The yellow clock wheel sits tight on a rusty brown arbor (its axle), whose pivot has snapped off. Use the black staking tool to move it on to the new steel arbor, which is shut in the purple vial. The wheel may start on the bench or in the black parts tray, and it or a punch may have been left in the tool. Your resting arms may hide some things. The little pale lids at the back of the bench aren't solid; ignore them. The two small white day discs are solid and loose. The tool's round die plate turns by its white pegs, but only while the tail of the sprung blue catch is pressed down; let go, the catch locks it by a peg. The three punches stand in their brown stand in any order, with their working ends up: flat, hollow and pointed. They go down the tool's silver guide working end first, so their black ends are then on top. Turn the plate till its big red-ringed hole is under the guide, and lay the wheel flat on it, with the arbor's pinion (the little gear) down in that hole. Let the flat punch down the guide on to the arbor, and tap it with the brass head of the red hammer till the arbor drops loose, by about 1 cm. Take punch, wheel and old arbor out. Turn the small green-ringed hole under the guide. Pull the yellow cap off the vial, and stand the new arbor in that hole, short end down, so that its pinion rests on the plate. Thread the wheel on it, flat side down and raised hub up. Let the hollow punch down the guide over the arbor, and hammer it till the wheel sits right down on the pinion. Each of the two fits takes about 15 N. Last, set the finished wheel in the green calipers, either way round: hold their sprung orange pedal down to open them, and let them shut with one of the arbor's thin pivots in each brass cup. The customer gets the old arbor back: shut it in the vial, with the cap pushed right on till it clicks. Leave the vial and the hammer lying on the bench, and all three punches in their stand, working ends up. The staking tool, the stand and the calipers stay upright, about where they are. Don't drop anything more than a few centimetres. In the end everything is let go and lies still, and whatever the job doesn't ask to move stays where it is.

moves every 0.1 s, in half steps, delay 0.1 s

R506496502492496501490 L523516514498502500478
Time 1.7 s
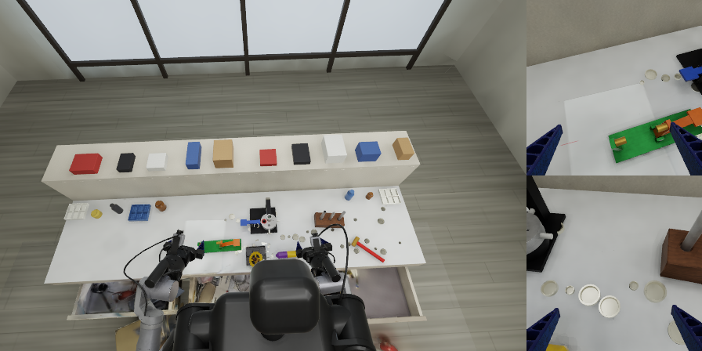C560 R551807334483558579598501521104e571762215 L418776327516559579598502479103e406749211

R514492505484490503490 L544530527496504502478
R519482513482488503494e586500560 L558534532496506500489
R513486511490494501500e563496542 L539522523
R501478514490492501487 L539524521496504498477
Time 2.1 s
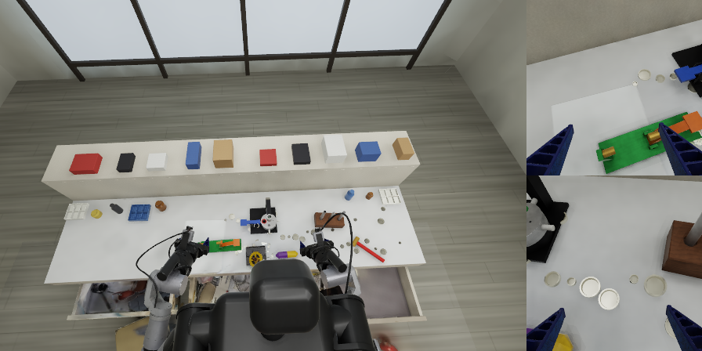C560 R553805335477566571596506526094e582762224 L425781332517561578597502477082e408754217

R487472511482490505487 L548532527496504500477
R490460523484488503493 L558536534496506500488
R493474516492492501500 L539524521
R481470517494496502485 L539524521496502500477
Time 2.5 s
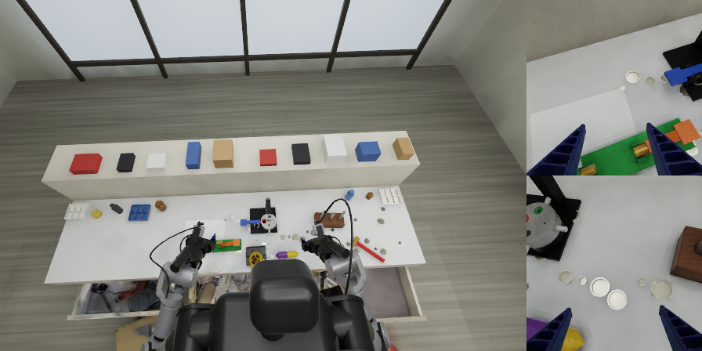C560 R551800337470573561594511532082e589762237 L434787337519563575596502474059e411759224

R461462515488494503485 L548532529496504500478
R450448525490490503492 L560534534496506498489
R469468516494494502500 L537524521
R465474514496496500488 L539524521496504500477
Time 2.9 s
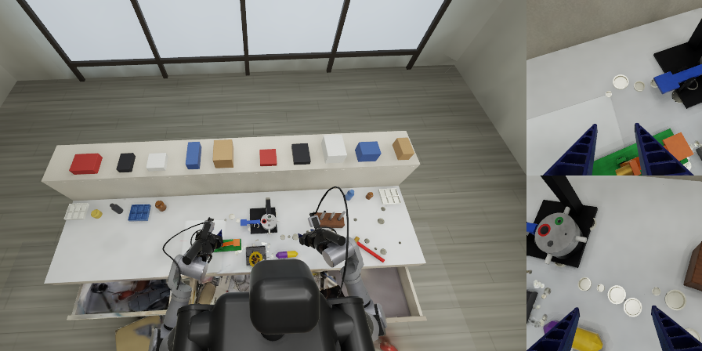C560 R544793340466577554592516535067e589763252 L443793343521565573596501472037e415763232

R451472513494496500488 L546532529496504502477
R440462520498496502493 L558536532496506500489
R463476513e505486546 L539524519
R459482511500500500487e507486541 L537522523496504500486
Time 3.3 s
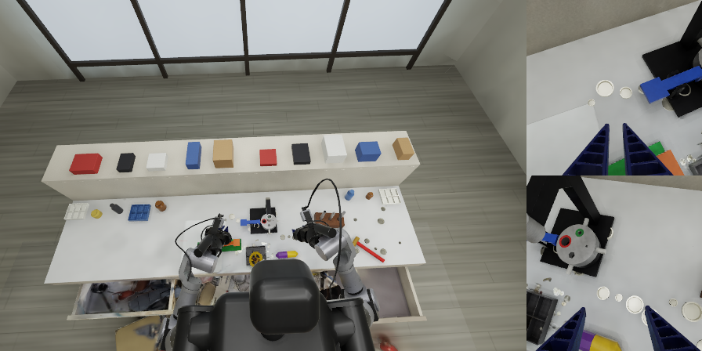C560 R535787343465579551592517536056e586763263 L452799348523567571595501469015e420766239

R447482510502500498487 L548532529496504502486
R433478511504498500493 L558536532496504500500
R455486507 L539524521
R456500505504500498485e494492524 L537522523496504500500e506500534
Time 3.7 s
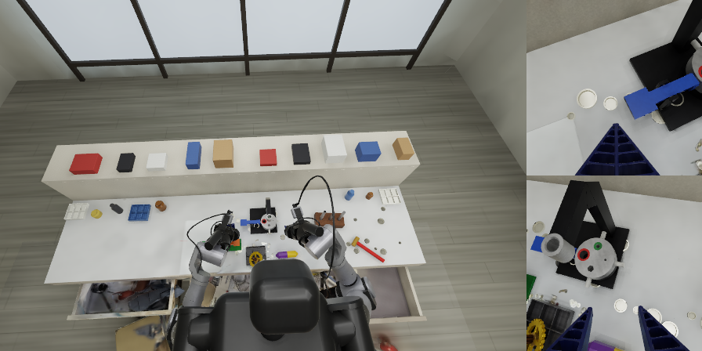C560 R525783345465578552592517536043e583761271 L460805354524569569594501467000e425768246

R445510506508504497485e487498517 L546532529496504502500e509498547
R434512503512502497492 L554536534496506502500
R452508501508502501500 L539524519496504500500
R462528495508504499500 L514506507
